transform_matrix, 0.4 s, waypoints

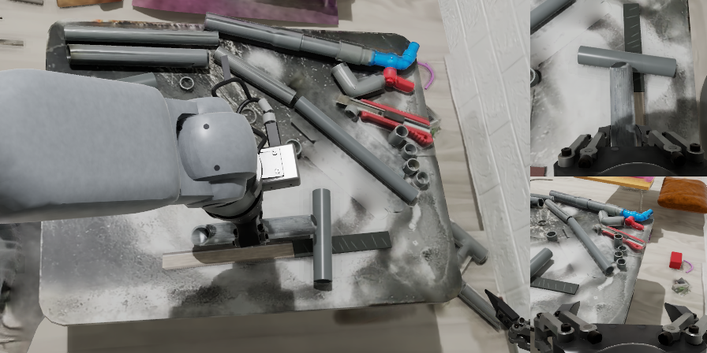R 295 -328 121, 78 22 -59, 27 -96 -1, 97. L 399 -8 48, 3 -38 -93, -100 -6 0, 27. Camera 156 193 863, 35 -24 -90, -10 -97 22
right matrix: 0.567 0.266 0.779 0.295 0.151 -0.964 0.220 -0.328 0.810 -0.007 -0.587 0.121; gripper: 0.097
left matrix: 0.057 -0.998 0.027 0.399 -0.924 -0.063 -0.376 -0.008 0.377 -0.003 -0.926 0.048; gripper: 0.027

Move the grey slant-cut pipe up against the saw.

left matrix: 0.058 -0.998 0.024 0.399 -0.926 -0.063 -0.373 -0.007 0.374 -0.001 -0.927 0.018; gripper: 0.021
